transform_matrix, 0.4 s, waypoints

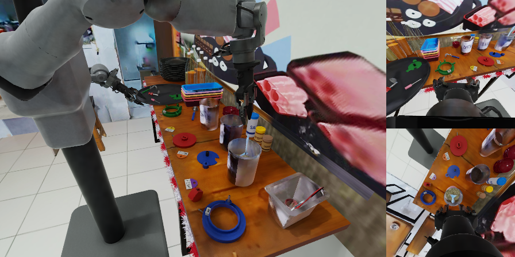R 606 -281 271, 11 -13 -99, 82 57 2, 43. L 295 341 114, 77 -20 -60, -25 -97 0, 89. Camera 266 -771 590, 25 81 -53, 96 -29 -1
right matrix: -0.561 0.820 0.114 0.606 0.810 0.572 -0.128 -0.281 -0.170 0.021 -0.985 0.271; gripper: 0.043
left matrix: 0.582 -0.252 0.773 0.295 -0.151 -0.968 -0.202 0.341 0.799 0.001 -0.601 0.114; gripper: 0.089

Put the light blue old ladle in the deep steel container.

right matrix: -0.562 0.819 0.117 0.611 0.808 0.574 -0.134 -0.293 -0.177 0.019 -0.984 0.203; gripper: 0.044
